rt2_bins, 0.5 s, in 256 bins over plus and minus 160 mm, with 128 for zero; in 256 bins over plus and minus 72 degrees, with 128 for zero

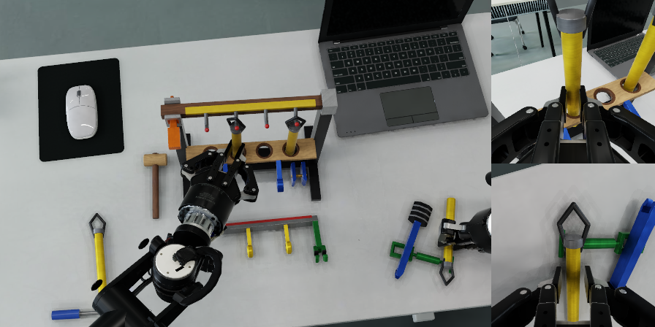R 326 -345 20, 8 26 -96, 27 92 27, 29. L 485 36 175, 83 -40 -39, -44 -90 -1, 16. Camera 93 54 1212, 33 -3 -94, -9 -100 0

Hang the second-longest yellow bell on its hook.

0 128 128 128 128 128 128 168 129 127 128 128 128 128 255
